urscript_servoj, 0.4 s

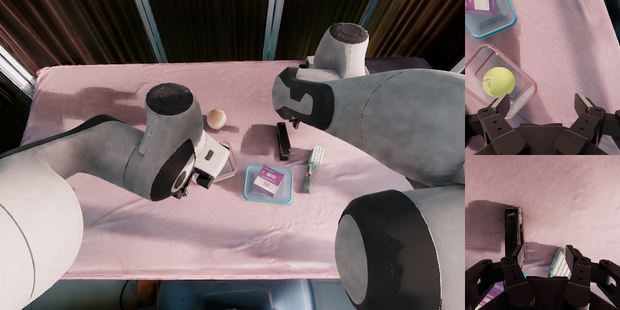R joints 9 20 -8 -119 5 139 -50, 583 -244 108, -1 1 -100, 5 -100 -1, 54. L joints 1 -4 -25 -145 -2 139 49, 405 63 149, -3 2 -100, -89 45 4, 82. Camera 164 -43 846, 40 1 -92, 1 -100 -1
servoj([0.1504, 0.3525, -0.1398, -2.0820, 0.0789, 2.4174, -0.8764]) # right
rq_move(93) # right
servoj([0.0100, -0.0650, -0.4398, -2.5263, -0.0387, 2.4257, 0.8506]) # left
rq_move(10) # left

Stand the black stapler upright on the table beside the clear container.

servoj([0.2118, 0.3214, -0.1160, -2.1133, 0.0540, 2.4234, -0.7812]) # right
rq_move(92) # right
servoj([0.0380, -0.2281, -0.3381, -2.6767, -0.1151, 2.4570, 1.0560]) # left
